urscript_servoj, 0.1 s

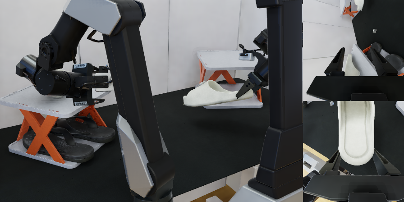R joints 31 80 -27 -9 4 12, 244 -172 147, 43 44 -79, 38 -88 -28, 80. L joints 24 96 -57 26 -74 152, 328 289 239, 44 -83 -35, -36 19 -91, 71. Camera -490 621 553, 79 -48 -38, -52 -85 -1
servoj([0.5352, 1.3987, -0.4664, -0.1567, 0.0655, 0.2024]) # right
rq_move(39) # right
servoj([0.4145, 1.6810, -0.9887, 0.4583, -1.2829, 2.6459]) # left
rq_move(62) # left

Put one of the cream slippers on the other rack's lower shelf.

servoj([0.6082, 1.3844, -0.4248, -0.2051, -0.0455, 0.2764]) # right
rq_move(148) # right
servoj([0.5121, 1.6635, -0.9935, 0.4620, -1.3102, 2.6629]) # left
rq_move(60) # left
